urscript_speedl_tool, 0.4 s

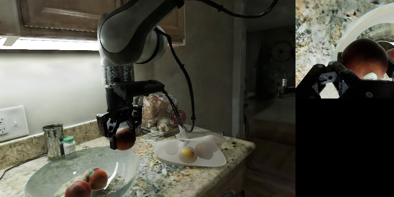R -83 208 497, 0 100 1, -69 0 -72, 66. Camera 367, -1 17 99, 100 6 0

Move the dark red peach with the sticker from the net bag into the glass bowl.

speedl(in_tool([-0.004, 0.097, 0.068, 0.00, -0.01, -0.07]), a=5)
rq_move(65)
